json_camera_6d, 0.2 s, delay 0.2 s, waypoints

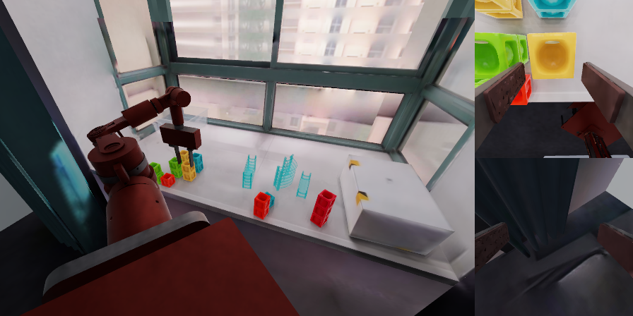R 688 637 289, 64 33 69, 52 47 -71, 94. L -230 20 855, 0 83 55, 93 20 -30, 57. Base. Head 58 33. Camera 589, 0 -84 -55
{"right": {"position": [0.688, 0.637, 0.289], "rotation": [0.556, -0.821, -0.130, 0.525, 0.468, -0.711], "gripper": 0.094}, "left": {"position": [-0.230, 0.020, 0.855], "rotation": [0.362, -0.517, 0.776, 0.932, 0.200, -0.302], "gripper": 0.057}, "base": [0.000, 0.000, 0.000], "head": [1.019, 0.573]}

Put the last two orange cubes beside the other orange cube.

{"right": {"position": [0.688, 0.637, 0.289], "rotation": [0.556, -0.821, -0.128, 0.526, 0.467, -0.710], "gripper": 0.094}, "left": {"position": [-0.229, 0.004, 0.846], "rotation": [0.367, -0.512, 0.776, 0.930, 0.210, -0.301], "gripper": 0.070}, "base": [0.000, 0.000, 0.000], "head": [1.004, 0.573]}
